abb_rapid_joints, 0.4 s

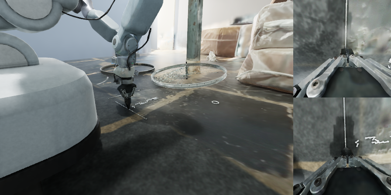R joints 6 85 -116 87 82 -32 15, 242 -41 17, 1 1 -100, 100 -1 1, 1. L joints 15 -58 70 -74 -125 25 -46, 369 157 13, 0 0 -100, 0 -100 0, 1. Camera -118 -621 338, 59 72 -37, 77 -64 -1
T_ROB_R: MoveAbsJ [5.8,85.0,-116.4,87.0,82.1,-31.6,15.4], vmax, fine, tool0;
T_ROB_R: g_MoveTo 1.5;
T_ROB_L: MoveAbsJ [14.8,-57.6,69.7,-74.1,-124.9,25.4,-46.5], vmax, fine, tool0;
T_ROB_L: g_MoveTo 1.3;

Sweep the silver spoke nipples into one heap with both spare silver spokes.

T_ROB_R: MoveAbsJ [4.9,85.4,-116.7,85.6,81.7,-31.2,14.8], vmax, fine, tool0;
T_ROB_R: g_MoveTo 0.0;
T_ROB_L: MoveAbsJ [13.4,-56.5,72.1,-73.8,-125.4,25.3,-44.3], vmax, fine, tool0;
T_ROB_L: g_MoveTo 0.0;
